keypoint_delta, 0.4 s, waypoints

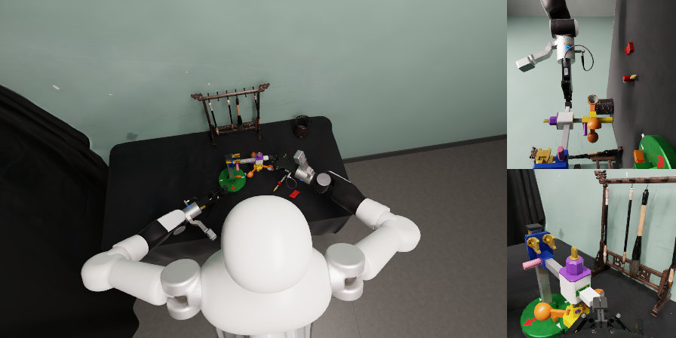R 57 1073 570, -85 5 52, 52 0 85, 0. L -156 1132 436, 81 5 59, -3 100 -3, 40. Camera 1267, -2 90 43, 100 2 0

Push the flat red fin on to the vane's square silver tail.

R493501498 L500500500500505500500496500
